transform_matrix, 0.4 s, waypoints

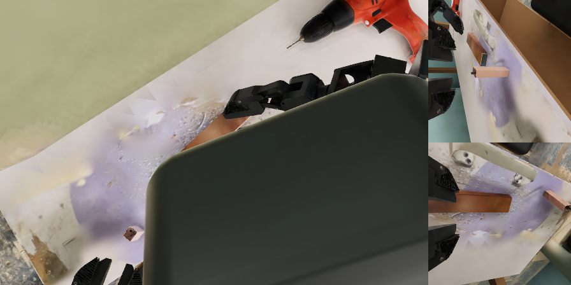R 235 -82 73, 37 67 -65, 79 14 59, 31. L 140 200 130, 56 -62 -55, 74 67 0, 23. Camera 121 39 824, 14 -9 -99, -55 -84 0
right matrix: -0.484 0.794 0.368 0.235 0.733 0.138 0.666 -0.082 0.478 0.593 -0.649 0.073; gripper: 0.031
left matrix: -0.367 0.741 0.562 0.140 0.406 0.671 -0.620 0.200 -0.837 0.001 -0.547 0.130; gripper: 0.023

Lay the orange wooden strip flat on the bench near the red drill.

right matrix: -0.426 0.852 0.302 0.240 0.750 0.146 0.645 -0.100 0.506 0.502 -0.701 0.101; gripper: 0.032
left matrix: -0.368 0.741 0.561 0.140 0.405 0.671 -0.621 0.200 -0.837 -0.001 -0.547 0.130; gripper: 0.024
